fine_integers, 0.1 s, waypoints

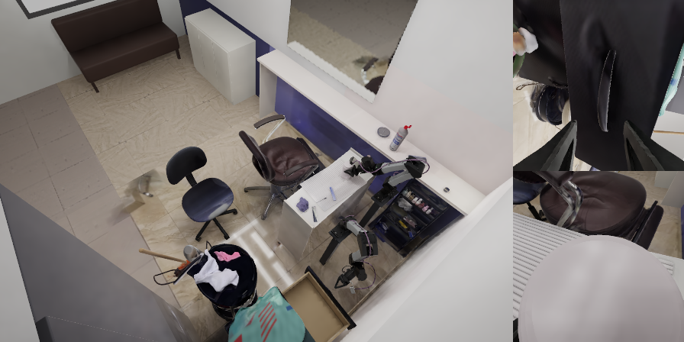R 305 -119 373, 77 28 -57, 34 -94 -1, 73. L -246 545 234, 2 91 -40, 1 40 92, 40. Camera -263 1209 2139, 45 -35 -82, -61 -79 0
30472,-11862,37319,-26066,-4528,-13643,7347,-24635,54454,23423,304,26176,17076,4039

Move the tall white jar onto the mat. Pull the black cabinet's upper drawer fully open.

30461,-11885,37327,-26122,-4516,-13615,3852,-24476,54333,23423,252,26186,16960,4018
